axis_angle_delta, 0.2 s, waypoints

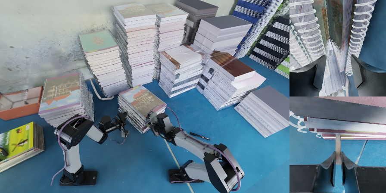R 270 -124 81, 55 50 -66, 67 -74 0, 10. L 382 67 70, 57 -78 -26, -17 19 -97, 55. Camera -98 -56 866, 65 -2 -76, -2 -100 1

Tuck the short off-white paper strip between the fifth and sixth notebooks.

right position: 0.5 0.3 -0.3; rotation: 0.11 -0.06 -0.99 0.6; gripper: 0.3
left position: 0.2 -0.1 0.3; rotation: -0.44 -0.85 -0.29 1.8; gripper: 6.3
